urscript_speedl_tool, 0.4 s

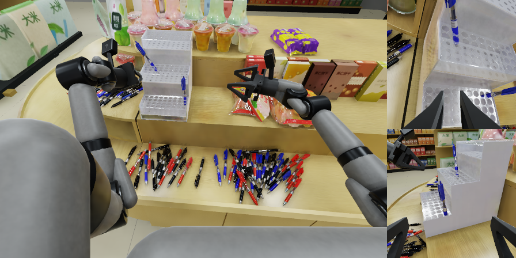R 136 338 558, -92 0 38, 38 1 92, 89. L -189 346 577, 32 49 81, 91 -41 -11, 17. Base. Camera 661, 0 72 70, 100 0 0

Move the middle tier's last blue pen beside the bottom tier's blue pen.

speedl(in_tool([0.000, 0.000, 0.000, 0.00, 0.00, 0.00]), a=5) # right
rq_move(3) # right
speedl(in_tool([0.090, -0.022, 0.049, -0.09, -0.04, -0.24]), a=5) # left
rq_move(207) # left
set_base([0.000, 0.000, 0.000])
